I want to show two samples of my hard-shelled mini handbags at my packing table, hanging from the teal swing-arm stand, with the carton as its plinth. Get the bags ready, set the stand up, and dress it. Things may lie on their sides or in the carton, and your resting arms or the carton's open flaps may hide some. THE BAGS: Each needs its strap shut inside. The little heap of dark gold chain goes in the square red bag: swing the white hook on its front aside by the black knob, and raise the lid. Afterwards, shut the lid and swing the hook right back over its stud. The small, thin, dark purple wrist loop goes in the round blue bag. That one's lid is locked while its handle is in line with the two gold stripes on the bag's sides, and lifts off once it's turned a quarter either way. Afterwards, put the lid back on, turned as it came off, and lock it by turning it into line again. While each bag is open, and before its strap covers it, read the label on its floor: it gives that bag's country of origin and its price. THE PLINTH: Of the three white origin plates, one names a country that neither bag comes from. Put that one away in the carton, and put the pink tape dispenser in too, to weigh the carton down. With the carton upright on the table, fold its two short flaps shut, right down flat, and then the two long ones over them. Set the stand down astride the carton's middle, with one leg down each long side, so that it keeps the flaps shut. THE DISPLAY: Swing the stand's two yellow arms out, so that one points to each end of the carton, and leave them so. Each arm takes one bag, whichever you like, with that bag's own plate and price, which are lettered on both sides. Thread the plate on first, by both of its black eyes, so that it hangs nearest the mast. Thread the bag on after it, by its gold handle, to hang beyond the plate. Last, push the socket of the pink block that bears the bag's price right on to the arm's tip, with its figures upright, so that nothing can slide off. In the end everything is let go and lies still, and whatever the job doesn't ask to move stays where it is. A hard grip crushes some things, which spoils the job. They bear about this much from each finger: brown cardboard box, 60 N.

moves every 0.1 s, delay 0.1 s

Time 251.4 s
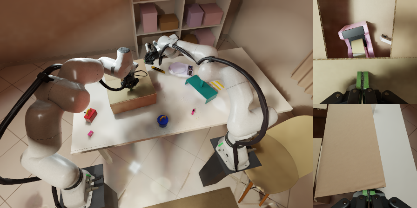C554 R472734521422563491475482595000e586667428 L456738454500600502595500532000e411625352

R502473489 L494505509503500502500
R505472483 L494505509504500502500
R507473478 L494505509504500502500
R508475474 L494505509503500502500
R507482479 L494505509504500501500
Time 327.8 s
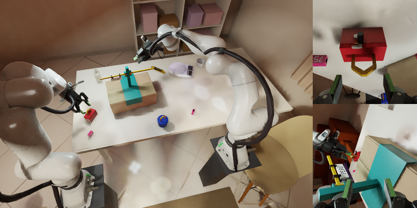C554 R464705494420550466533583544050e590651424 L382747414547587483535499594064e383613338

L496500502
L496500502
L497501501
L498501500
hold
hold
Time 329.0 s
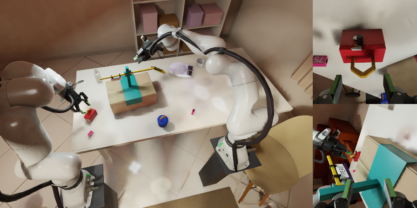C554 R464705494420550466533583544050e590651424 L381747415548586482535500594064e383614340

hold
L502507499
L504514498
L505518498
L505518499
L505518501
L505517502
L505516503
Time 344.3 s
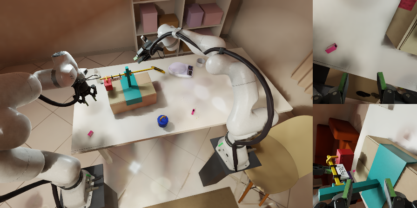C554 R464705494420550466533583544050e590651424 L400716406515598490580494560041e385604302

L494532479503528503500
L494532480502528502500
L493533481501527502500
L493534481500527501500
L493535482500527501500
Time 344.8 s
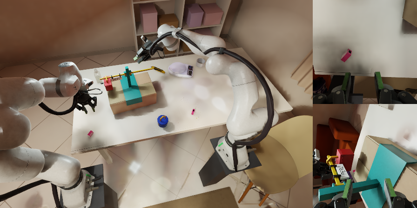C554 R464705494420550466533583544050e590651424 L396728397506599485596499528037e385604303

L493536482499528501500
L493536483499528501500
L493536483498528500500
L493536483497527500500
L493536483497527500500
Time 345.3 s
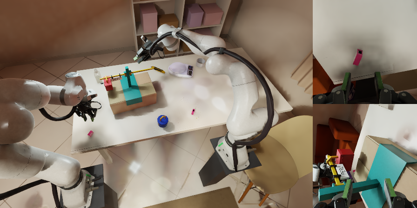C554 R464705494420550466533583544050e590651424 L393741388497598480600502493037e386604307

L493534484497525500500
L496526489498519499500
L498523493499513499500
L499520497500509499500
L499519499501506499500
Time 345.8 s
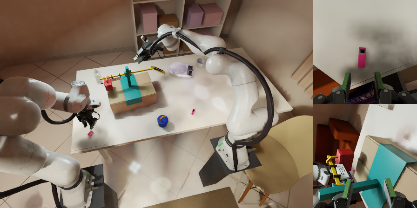C554 R464705494420550466533583544050e590651424 L390752382490596475594501467037e388605314

L500517500501505499500
L500515500501503499500
L500513501501503499500
L500511501501502499500
L500511501502502499500
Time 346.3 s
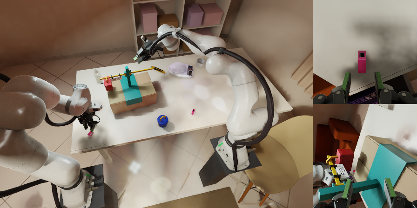C554 R464705494420550466533583544050e590651424 L389757380489596474592500462037e389606319

L500511501502502499500
L501508501502502499500
L501505502
L501503503
L501501504
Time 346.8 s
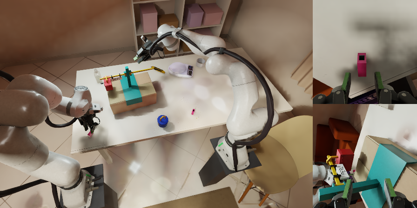C554 R464705494420550466533583544050e590651424 L389760379488596474592500460037e390606322

L502501504
L502501504
L501501502
hold
hold
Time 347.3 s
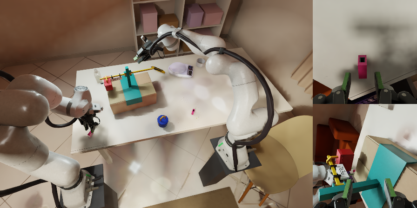C554 R464705494420550466533583544050e590651424 L389760380489596476591500459037e390606322

hold
hold
hold
L500507500
L499514499
L499519498
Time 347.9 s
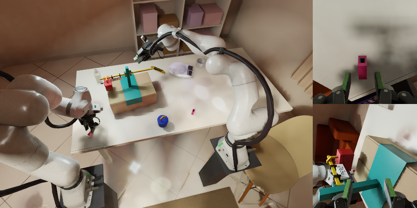C554 R464705494420550466533583544050e590651424 L389761380489597476591500459037e390606322

L498518498
L499516499
L499514500
L499512500
L500512500
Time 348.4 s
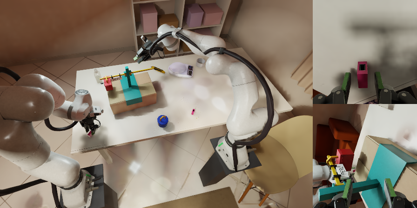C554 R464705494420550466533583544050e590651424 L389766379489597477591501459037e391608327

L500512500
L500512500
L500509500
L500506501
L501504501
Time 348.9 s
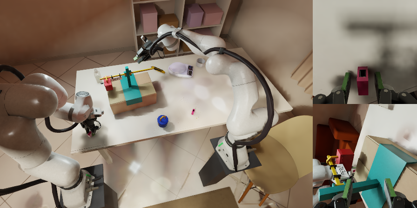C554 R464705494420550466533583544050e590651424 L388770379488597477591501459037e392609331

L501502502
L501502502
L501501502
L501501502
L501501502
hold
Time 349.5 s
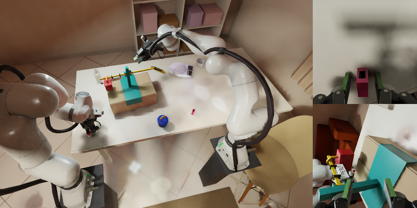C554 R464705494420550466533583544050e590651424 L388770379489597476591501459037e392609332

hold
hold
hold
hold
hold
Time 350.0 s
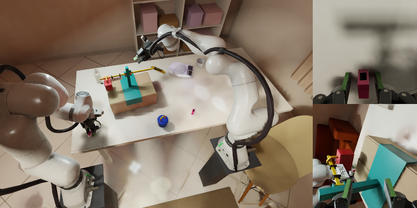C554 R464705494420550466533583544050e590651424 L388771380489597476591500460037e393610332

hold
L500499499500500500463
L500499499500500500463
L500499499500500500466
L500499499500500500476
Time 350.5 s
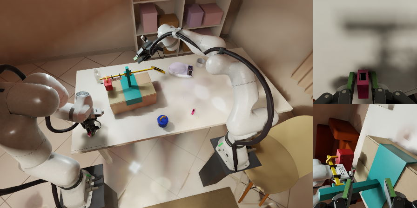C554 R464705494420550466533583544050e590651424 L388771380489597476591500460021e392610332

L500499499500500500483
L500499499500500500483
L500499499500500500483
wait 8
L500481500500501500490
L500462502
L501443512500506499490
L502431522502511499490
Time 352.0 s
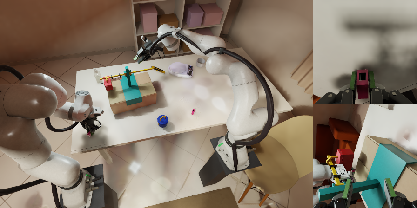C554 R464705494420550466533583544050e590651424 L389767379489596475591499459017e391608328

L502425532503516499490
L502426536503519500490
L502428537502520501490
L502431538501521501490
L502433539501521502490
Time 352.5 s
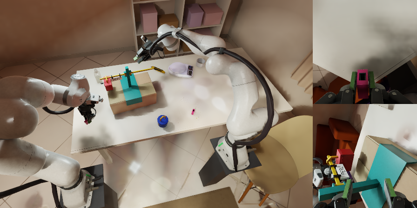C554 R464705494420550466533583544050e590651424 L390741390488597480582498443017e387604311

L502434541500521502490
L502437544500521503490
L503439548500521503490
L503447556500522504490
L504454563499523504490
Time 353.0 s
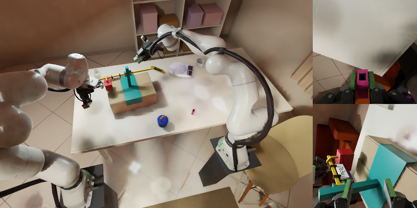C554 R464705494420550466533583544050e590651424 L392716404485598485565498424017e386604306

L503471565498520505490
L503487565498518506490
L503498564497516506490
L503505563497515506490
L503506559497513506490
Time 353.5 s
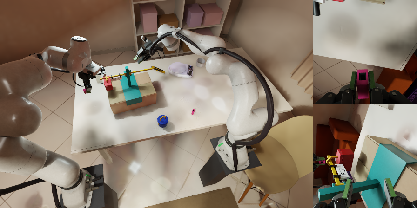C554 R464705494420550466533583544050e590651424 L395704423482598491546500411017e389605315

L503507554497512506490
L502506547497510505490
L501506535498507505490
L505506527498504504490
L508506521498503504490
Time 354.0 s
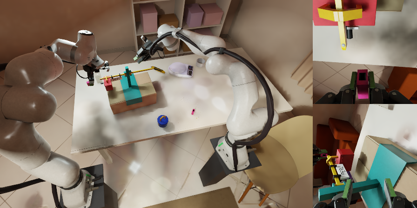C554 R464705494420550466533583544050e590651424 L396705437479597492535500406017e394608328

L510505518498502504490
L510506516499502503490
L510507515499502503490
L509507514499501503490
L508507513499501503490
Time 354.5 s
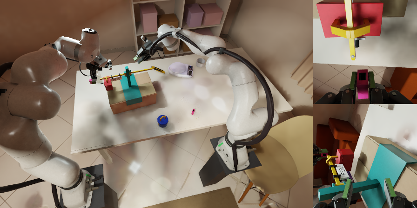C554 R464705494420550466533583544050e590651424 L399704441478597493532500405017e395610331

L508507513498501503490
L506508512498500503490
L504508510499500503490
L503509509
L502508508
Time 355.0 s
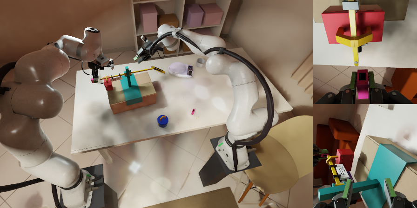C554 R464705494420550466533583544050e590651424 L401704443477597493531500405017e396610333

L501508508
L501508508
L501507507
L500506505
L498502503
L497499501
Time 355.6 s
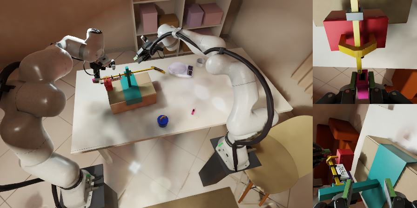C554 R464705494420550466533583544050e590651424 L403706445476597492530499405017e397612336

L496497500
L497497499
L498498498
L500499498
L500500497
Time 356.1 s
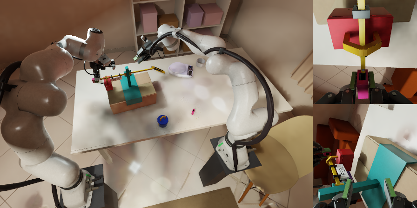C554 R464705494420550466533583544050e590651424 L402706445475596492531500405017e398612336

L500500497
L500500497
L500500497
L500500497
L501500498
L502501498
L503501499
L504501499
L504501500
L504501500
L504501501
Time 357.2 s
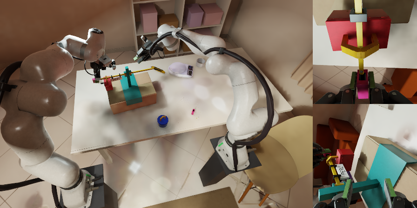C554 R464705494420550466533583544050e590651424 L403706445475596492531500405017e398612336

L504501501
L503501501
L503501501
L504501502
L504501502
L504501502
L505501503
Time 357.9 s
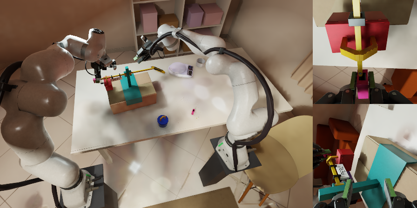C554 R464705494420550466533583544050e590651424 L404706445475596492531500405017e398612336

L505501503
L505501503
L505501503
L504501504
L503501504
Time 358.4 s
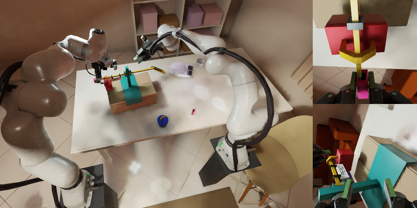C554 R464705494420550466533583544050e590651424 L405706445475596492531500405017e398612336

L503501504
L503501504
L503501504
L503501504
L503501504
L503501504
L503501503
